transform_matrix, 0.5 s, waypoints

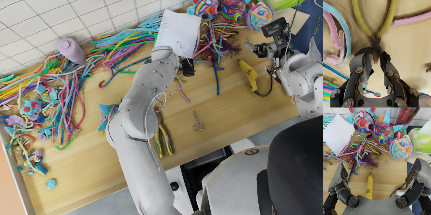R 459 -244 227, 82 12 -56, 15 -99 2, 120. L 463 112 12, 0 0 -100, -98 22 0, 14. Camera 229 192 1218, 10 -3 -99, -31 -95 0
right matrix: 0.550 0.151 0.822 0.459 0.098 -0.988 0.116 -0.244 0.829 0.017 -0.558 0.227; gripper: 0.120
left matrix: -0.222 -0.975 -0.004 0.463 -0.975 0.222 0.000 0.112 0.001 0.004 -1.000 0.012; gripper: 0.014

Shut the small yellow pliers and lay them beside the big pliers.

left matrix: -0.216 -0.976 0.000 0.462 -0.976 0.216 0.004 0.111 -0.004 0.001 -1.000 0.035; gripper: 0.000
